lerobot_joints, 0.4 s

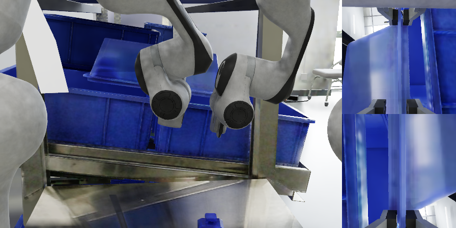R joints 9 21 6 -123 -159 125 130, 672 -167 219, 100 -4 -3, 3 -15 99, 8. L joints -26 29 -5 -111 154 130 -17, 656 -44 245, 98 -20 -5, -2 16 -99, 23. Camera -470 73 451, 97 -8 -24, -8 -100 0
{"right_j1.pos": 9.0, "right_j2.pos": 20.7, "right_j3.pos": 5.9, "right_j4.pos": -123.3, "right_j5.pos": -159.1, "right_j6.pos": 125.4, "right_j7.pos": 129.7, "right_grip.pos": 10, "left_j1.pos": -26.3, "left_j2.pos": 28.7, "left_j3.pos": -5.1, "left_j4.pos": -110.5, "left_j5.pos": 154.1, "left_j6.pos": 129.6, "left_j7.pos": -17.4, "left_grip.pos": 30}

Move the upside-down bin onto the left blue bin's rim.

{"right_j1.pos": 9.0, "right_j2.pos": 20.7, "right_j3.pos": 5.9, "right_j4.pos": -123.3, "right_j5.pos": -159.1, "right_j6.pos": 125.4, "right_j7.pos": 129.7, "right_grip.pos": 0, "left_j1.pos": -26.9, "left_j2.pos": 32.4, "left_j3.pos": -3.9, "left_j4.pos": -105.4, "left_j5.pos": 154.5, "left_j6.pos": 131.6, "left_j7.pos": -17.3, "left_grip.pos": 32}
